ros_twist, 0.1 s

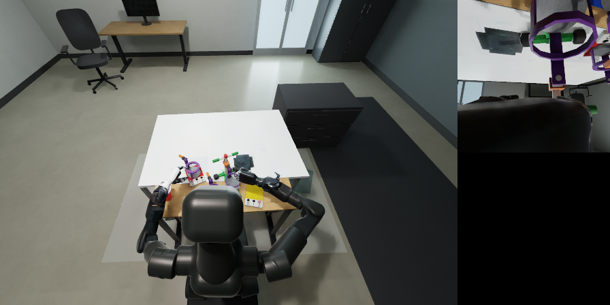R 516 -93 204, 77 28 -57, -34 94 1, 52, tips -55 87 167, -60 155 180, -50 91 113, -69 94 108, -86 95 101. L 480 224 218, 32 -69 -65, 89 -3 46, 44, tips -5 113 152, -4 179 160, 16 107 102, 27 112 103, 43 113 105. Camera -95 -35 1141, 63 1 -78, 2 -100 0

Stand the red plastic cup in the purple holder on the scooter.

right_twist: {linear: {x: -0.023, y: -0.062, z: 0.017}, angular: {x: 0.01, y: 0.00, z: -0.11}}
right_gripper: {position: 0.058}
right_thumb: {thumb_x: 0.000, thumb_y: 0.000, thumb_z: 0.000}
right_index: {index_x: 0.000, index_y: 0.000, index_z: 0.000}
right_middle: {middle_x: 0.000, middle_y: 0.000, middle_z: 0.000}
right_ring: {ring_x: 0.000, ring_y: 0.000, ring_z: 0.000}
right_little: {little_x: 0.000, little_y: 0.000, little_z: 0.000}
left_twist: {linear: {x: -0.073, y: 0.098, z: -0.022}, angular: {x: 0.46, y: 0.08, z: -0.08}}
left_gripper: {position: 0.050}
left_thumb: {thumb_x: 0.000, thumb_y: 0.000, thumb_z: 0.000}
left_index: {index_x: 0.000, index_y: 0.000, index_z: 0.000}
left_middle: {middle_x: 0.000, middle_y: 0.000, middle_z: 0.000}
left_ring: {ring_x: 0.000, ring_y: 0.000, ring_z: 0.000}
left_little: {little_x: 0.000, little_y: 0.000, little_z: 0.000}
